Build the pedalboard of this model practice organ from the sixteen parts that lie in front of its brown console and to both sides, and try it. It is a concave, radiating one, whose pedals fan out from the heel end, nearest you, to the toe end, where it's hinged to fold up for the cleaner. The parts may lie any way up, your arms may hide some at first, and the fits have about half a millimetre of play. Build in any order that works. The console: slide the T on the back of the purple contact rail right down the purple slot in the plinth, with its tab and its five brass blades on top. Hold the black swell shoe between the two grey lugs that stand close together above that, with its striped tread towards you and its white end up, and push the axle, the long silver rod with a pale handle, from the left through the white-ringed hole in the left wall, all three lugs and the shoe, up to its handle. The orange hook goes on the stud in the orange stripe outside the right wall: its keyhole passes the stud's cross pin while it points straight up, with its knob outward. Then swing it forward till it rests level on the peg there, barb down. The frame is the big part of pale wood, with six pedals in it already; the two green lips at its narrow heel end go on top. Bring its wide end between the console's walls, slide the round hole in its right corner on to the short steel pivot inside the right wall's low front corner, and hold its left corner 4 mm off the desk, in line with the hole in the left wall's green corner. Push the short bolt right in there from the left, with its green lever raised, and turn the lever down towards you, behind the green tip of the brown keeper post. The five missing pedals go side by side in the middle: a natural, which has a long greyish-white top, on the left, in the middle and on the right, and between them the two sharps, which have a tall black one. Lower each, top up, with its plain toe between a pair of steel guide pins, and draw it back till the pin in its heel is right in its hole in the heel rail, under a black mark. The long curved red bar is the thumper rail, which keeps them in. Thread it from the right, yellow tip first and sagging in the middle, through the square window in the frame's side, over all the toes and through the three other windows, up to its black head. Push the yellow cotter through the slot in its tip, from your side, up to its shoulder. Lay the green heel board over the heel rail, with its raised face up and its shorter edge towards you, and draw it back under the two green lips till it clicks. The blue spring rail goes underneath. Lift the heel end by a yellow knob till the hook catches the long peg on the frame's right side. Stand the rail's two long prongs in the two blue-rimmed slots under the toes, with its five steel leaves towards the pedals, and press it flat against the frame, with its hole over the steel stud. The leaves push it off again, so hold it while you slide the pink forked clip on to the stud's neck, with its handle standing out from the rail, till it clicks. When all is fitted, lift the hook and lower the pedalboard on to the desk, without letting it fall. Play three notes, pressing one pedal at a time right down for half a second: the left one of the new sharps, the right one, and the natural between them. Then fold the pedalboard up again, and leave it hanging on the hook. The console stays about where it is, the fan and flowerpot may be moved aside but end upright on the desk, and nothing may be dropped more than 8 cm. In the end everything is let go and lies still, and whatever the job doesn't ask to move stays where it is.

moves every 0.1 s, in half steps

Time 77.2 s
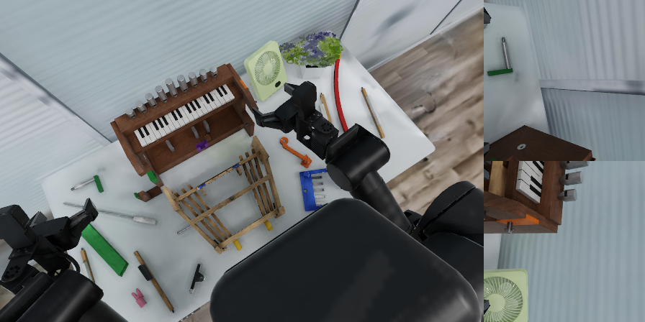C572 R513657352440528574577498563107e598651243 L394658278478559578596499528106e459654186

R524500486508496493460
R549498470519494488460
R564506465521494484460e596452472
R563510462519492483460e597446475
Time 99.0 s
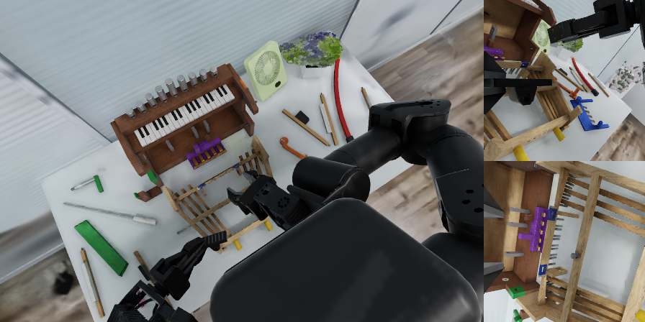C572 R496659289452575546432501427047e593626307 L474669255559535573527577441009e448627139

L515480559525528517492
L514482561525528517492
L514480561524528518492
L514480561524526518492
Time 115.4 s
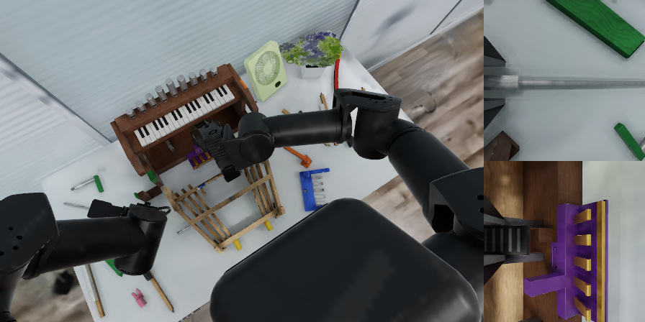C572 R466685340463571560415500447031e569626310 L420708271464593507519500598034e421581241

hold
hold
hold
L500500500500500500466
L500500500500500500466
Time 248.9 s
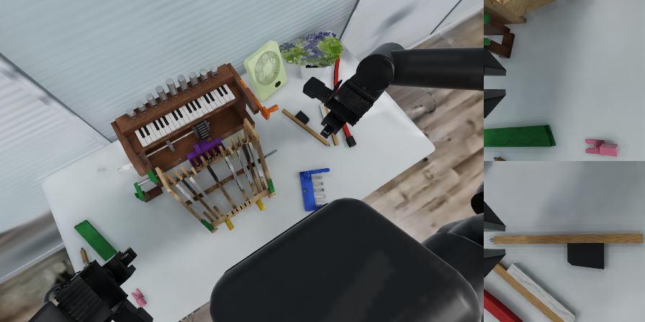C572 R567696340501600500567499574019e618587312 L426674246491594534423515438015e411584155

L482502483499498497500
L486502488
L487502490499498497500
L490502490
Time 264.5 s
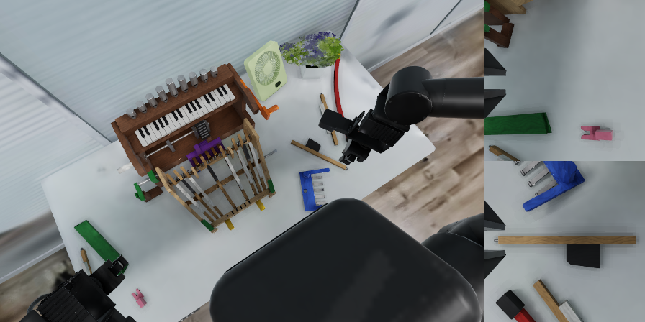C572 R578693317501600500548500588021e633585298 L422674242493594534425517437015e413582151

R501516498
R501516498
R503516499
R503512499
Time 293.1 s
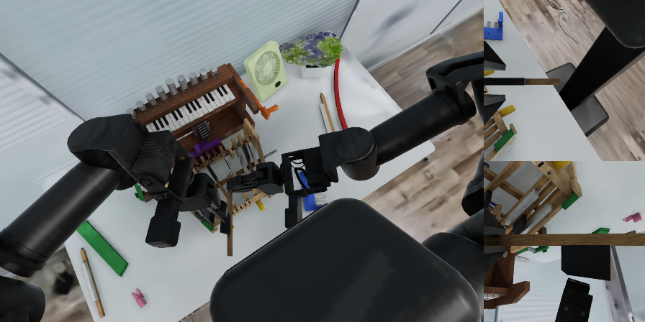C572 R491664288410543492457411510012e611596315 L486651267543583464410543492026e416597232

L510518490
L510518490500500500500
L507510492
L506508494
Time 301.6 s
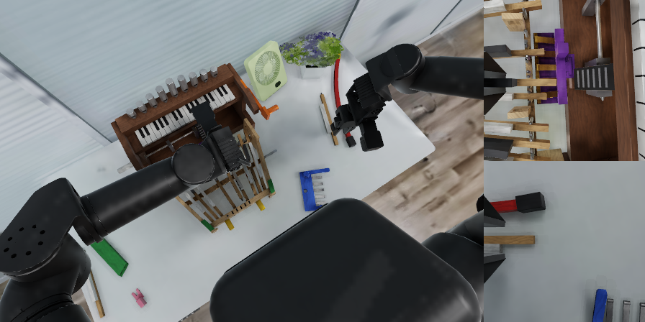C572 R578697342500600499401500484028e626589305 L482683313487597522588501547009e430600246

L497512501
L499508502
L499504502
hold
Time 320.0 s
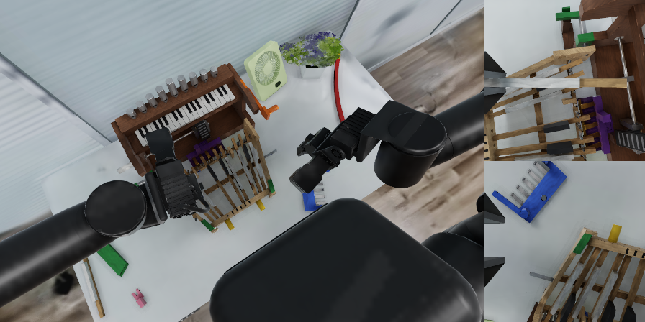C572 R543664308485598514431480569036e626588305 L465661282490599511591505541009e409581223

R554526519503538506500 L541546525486472485492e525522549
R553524521505538507500 L544550527488474484492e528528548
R553524521505538507500 L542552526490480490492
R552522522505538507500 L544554523492484491492
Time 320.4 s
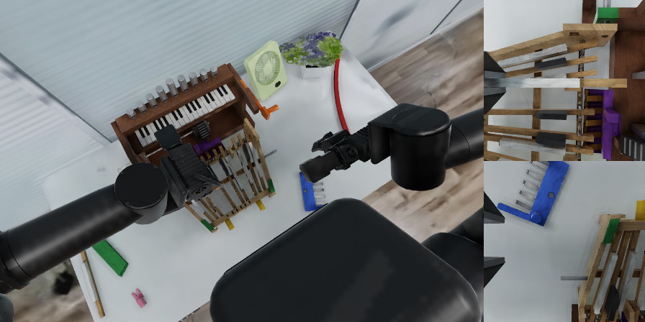C572 R552669311484597520451475583036e632586299 L472670287497600502583501555009e413587231

R551522527507538508500 L544554523495490493492
R550522529507538508500 L541556521496494495492
R550522526506536510500 L526564510
R549522528505536512500 L512570502e519554506
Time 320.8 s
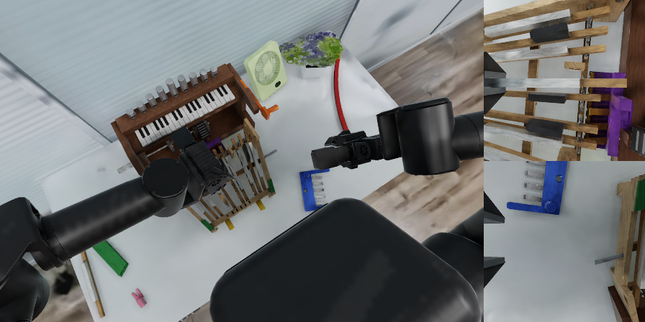C572 R563674316483594529480468593036e638582291 L479683292500600501580499559009e420595237

R552524522505538512500 L504544498e511542497
R551524524505538512500e521474464 L507516495
R550526522504538514500e516472468
R554528522505536512500
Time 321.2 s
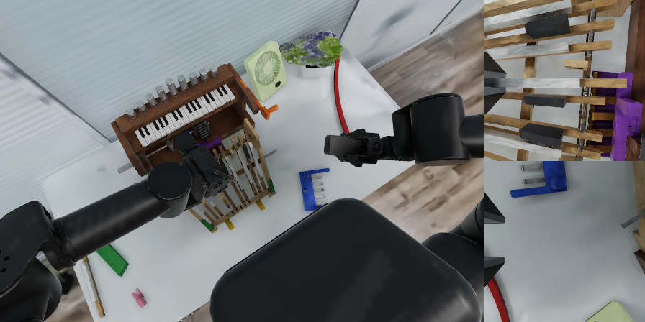C572 R571679321482591538510463592036e643578283 L479687291501600500580500560009e420599237

R553530516502536513500
R548528516501536514500
R546526517503536515500
R544526516504536516500
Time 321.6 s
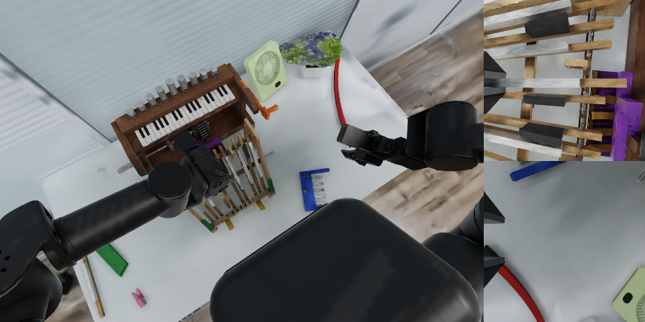C572 R579684325481587545537464586036e645576277 L480687291501600500580500560009e421599237

R542524515504534516500
R539524516502534517500
R535524515503534518500
R533522514503534518500
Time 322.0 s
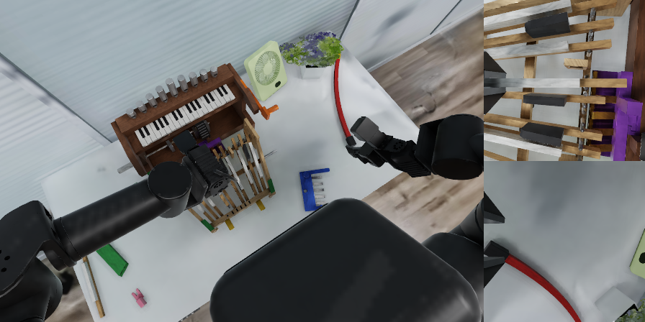C572 R585687328481584551559468574036e646577274 L480687291501600500580500560009e421599237

R532522509503532520500
R530520512505532519500
R520516505501518510500e497502510
R513514505500516512500e495504513
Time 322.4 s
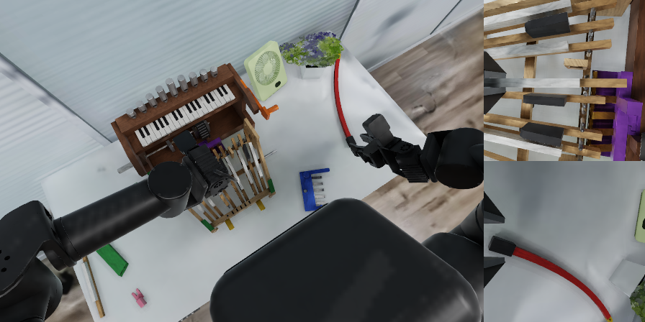C572 R589691331481579558578477558036e646578274 L480687291501600500580500560009e421599237

R514514508502522517500
R518514501501518510500
R510512503503516511500
R506510506503520515500
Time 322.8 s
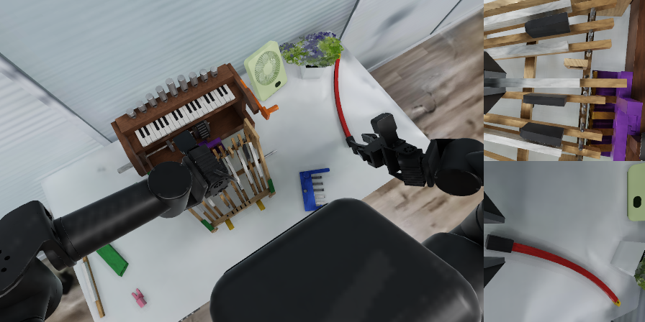C572 R591693332480576562587485546036e646580276 L480687291501600500580500560009e421599237

R510514503501520514500
R509512505502520517500
R509512505503522520500
R506512501502516513500
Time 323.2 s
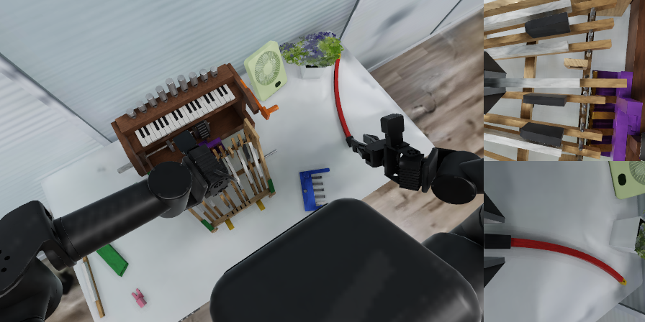C572 R592695333481573566595496532036e644583279 L480687291501600500580500560009e421599237

R503508499500506504500
hold
hold
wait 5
L499508497
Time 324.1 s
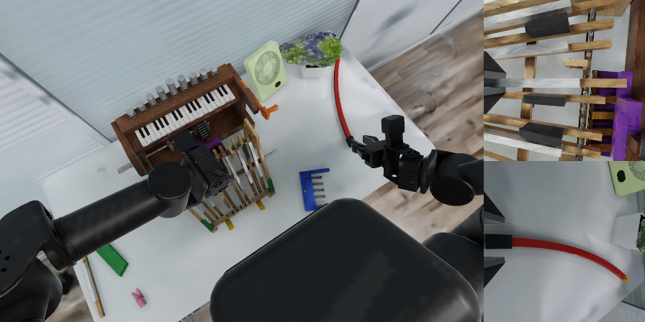C572 R592696333481572566595498530036e644584281 L480687291501600500580500560009e421599237

L500514496499500502492
L502520497
L501522498
L500528500
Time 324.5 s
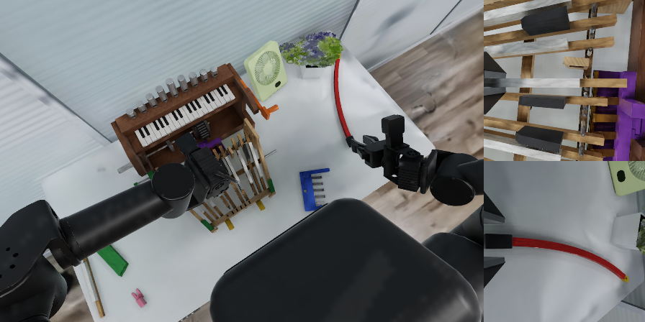C572 R592696333481572566595498530036e644584281 L480691291500600499580500560009e422601238

L501530498
L502526497
L501514498
L503506495
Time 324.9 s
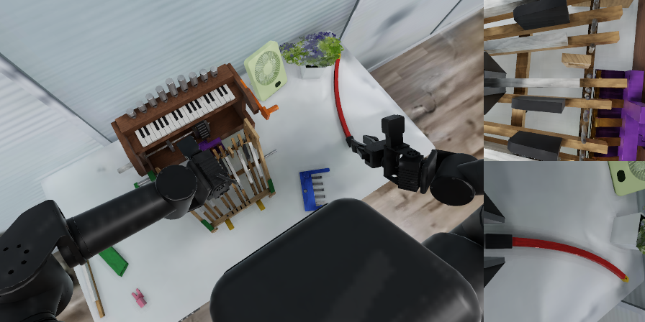C572 R592696333481572566595498530036e644584281 L480694291500600499580501560009e423603238

L505502491
L510502487
L510500487
L510500487
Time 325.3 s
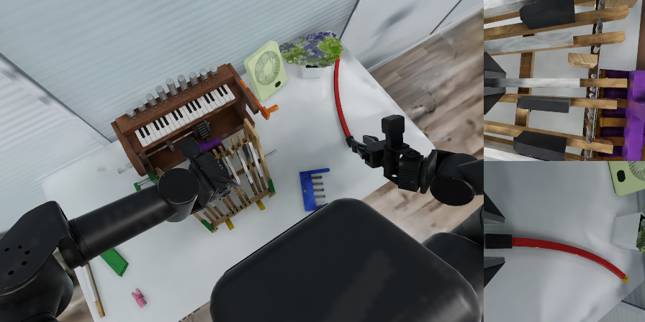C572 R592696333481572566595498530036e644584281 L481694290499600500580501560009e423603238

L511500485
L509502484
L508504486
L508504486
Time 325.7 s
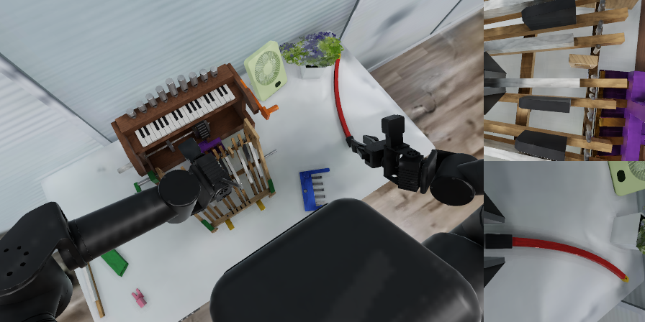C572 R592696333481572566595498530036e644584281 L481694290499600501580500560009e422603238

L508504486
L508504486
L508504486
L508504486
L508504486
L508504486
L508504486
L508504486
L508504486
L508504486
L504504493
L498504499
L495504504
L495502504
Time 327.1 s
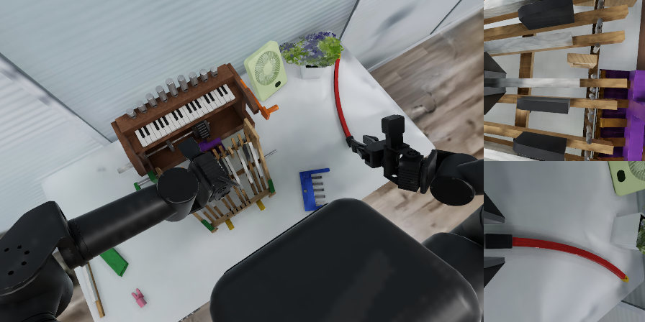C572 R592696333481572566595498530036e644584281 L480695290500600499580501559009e423603238

L498504503
L499504502
L503504495
L506502490
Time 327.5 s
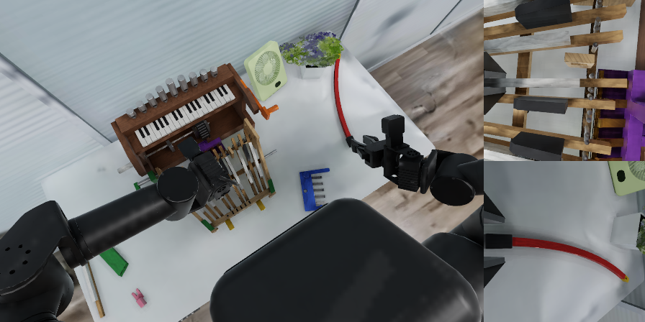C572 R592696333481572566595498530036e644584281 L480695290500600499580501560009e423603238

L507502488
L507502488
L506502490
L506502490
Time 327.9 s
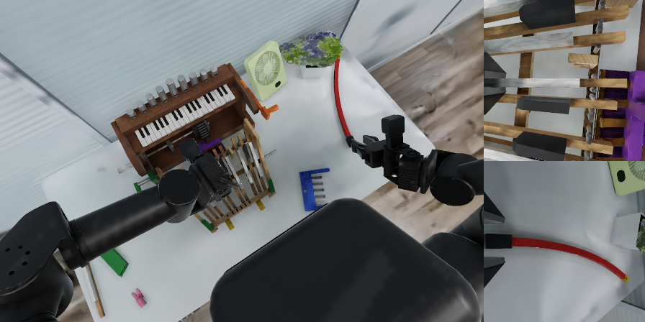C572 R592696333481572566595498530036e644584281 L481695290499600500580500560009e423604238

L506502490
L506502490
L506502490
L506502490
L506504490
L506504490
L505502491
L505502491
L506504490
L506504490
L505502491
L501502498
L495504504
L495502504
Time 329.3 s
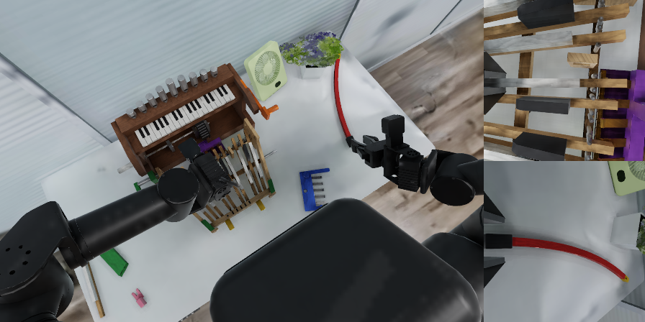C572 R592696333481572566595498530036e644584281 L481695290500600499580500559009e423604238

L498496503
L498490503
L500492500
L505494496
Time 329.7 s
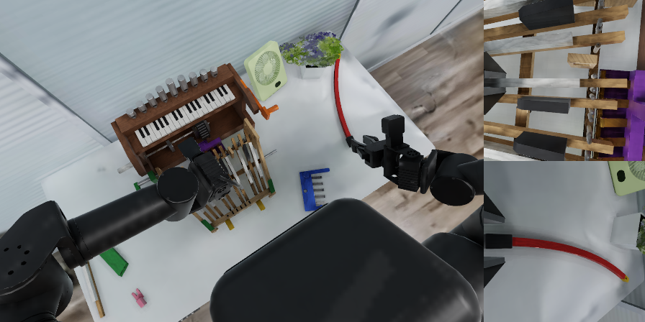C572 R592696333481572566595498530036e644584281 L480695290500600499580501559009e423603238

L507496492
L508498491
L505500491
L504502493
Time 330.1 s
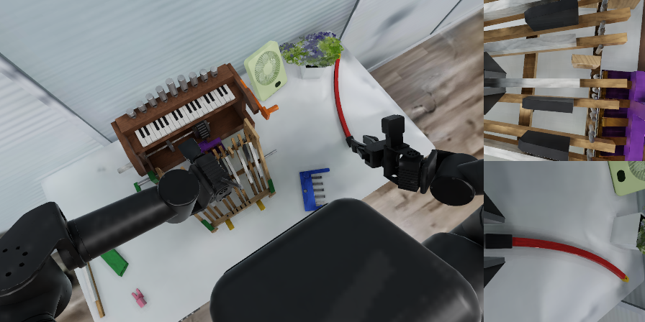C572 R592696333481572566595498530036e644584281 L481694289500600500580501560009e422603237

L503502495
L503502495
L503502495
L503502495
L503502495
L503502495
L502502497
L502502497
L502502497
L502502497
L502502497
L504502493
L506500490
L505500491
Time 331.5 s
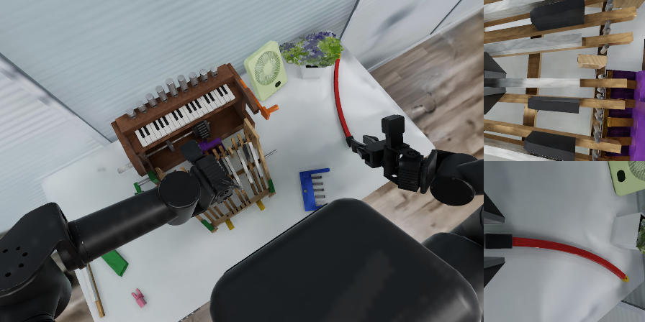C572 R592696333481572566595498530036e644584281 L482694288500600499580500560009e422603237

hold
hold
hold
L501500498500500500514
L501500498500500500506
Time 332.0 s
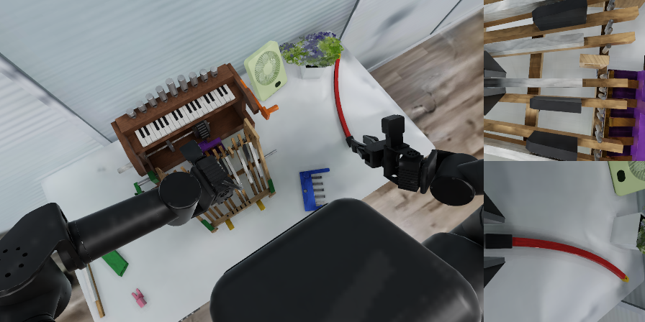C572 R592696333481572566595498530036e644584281 L482694287500600499581500559013e422603237

hold
L493498508
L493498508
L493498508
L493496508
L493496508
L496498507
L496498507
L494498506
L494498506
L495496509
L495496509
L496498507
L494460506502498501512
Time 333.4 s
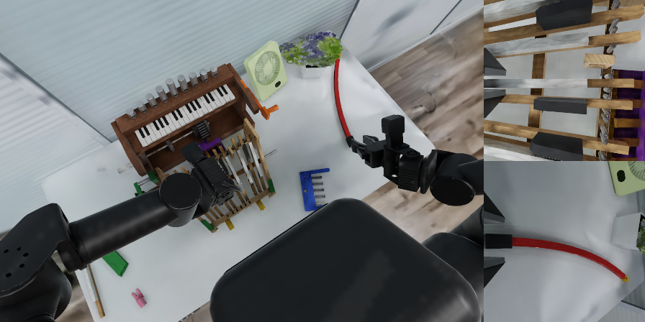C572 R592696333481572566595498530036e644584281 L483693286500600498581501559016e422603237

L494422506502498501512
L494402515504498500509
L494402515
L490434513504516500500
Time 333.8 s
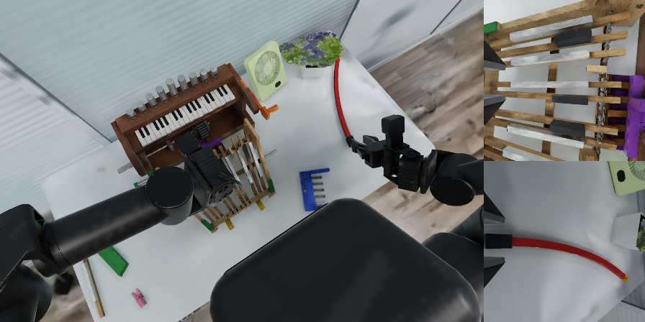C572 R592696333481572566595498530036e644584281 L483676286501600498582501557026e418596236

L490466510504532500500
L481484505503536502500
L476486505503536502500
L471486502503534502500
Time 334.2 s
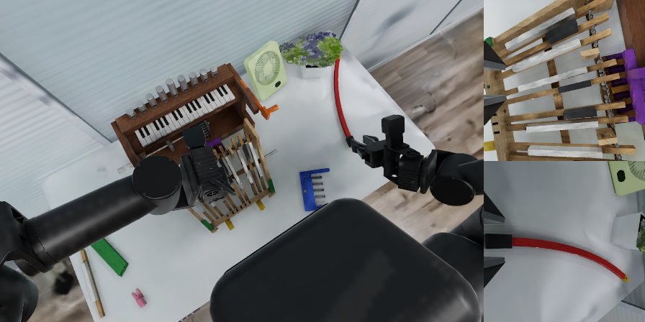C572 R592696333481572566595498530036e644584281 L481673285501600498595500532027e417590235

L467486502503534502500
L463490497503536502500
L461490496503536502500
L456492493502534501500
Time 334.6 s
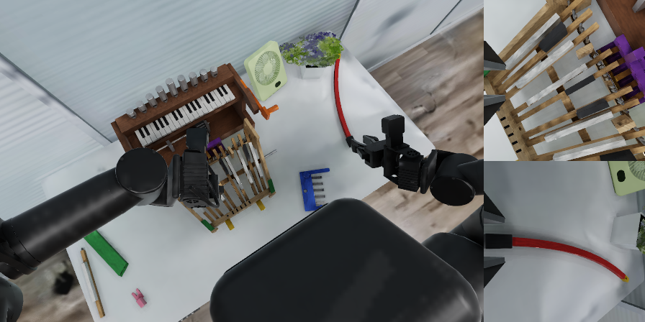C572 R592696333481572566595498530036e644584281 L475672282501600499600499503027e415586234

L453492494502534501500
L450494490503534502500
L450496487503536502500
L446496485502536501500
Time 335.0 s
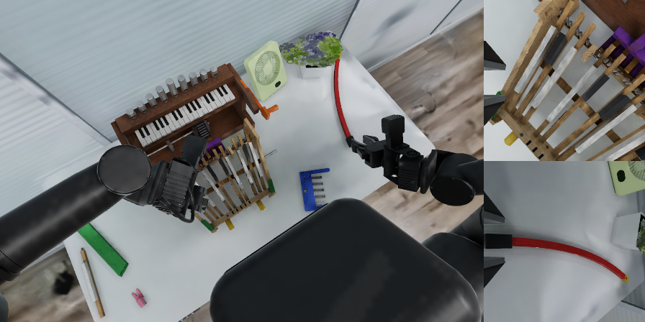C572 R592696333481572566595498530036e644584281 L467672277501600499598499478027e414584231

L445496487502534501500
L443498483503534502500
L444498482502536501500
L447500477501536498500
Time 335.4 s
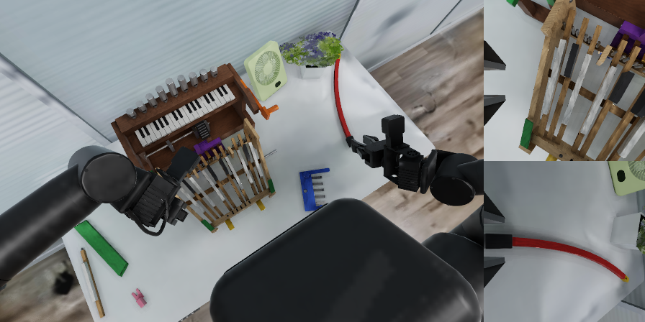C572 R592696333481572566595498530036e644584281 L454672272499600499586500448027e410585225

L446502478503534499500
L444504473501534498500
L445506471501536498500e475474440
L442506469503538499500e474442432
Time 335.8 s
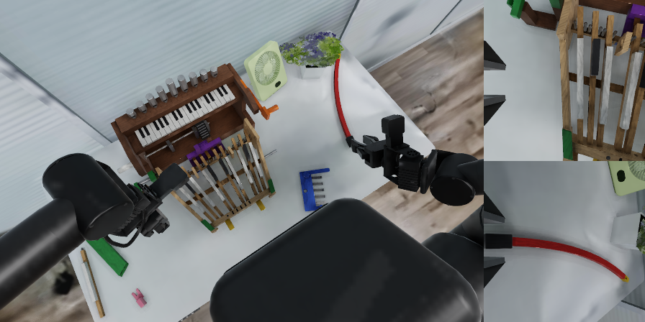C572 R592696333481572566595498530036e644584281 L443674267501600499569499428027e406585214

L430502465502542501500
L429502462501540503500
L429504462501536503500
L431506468501536503500
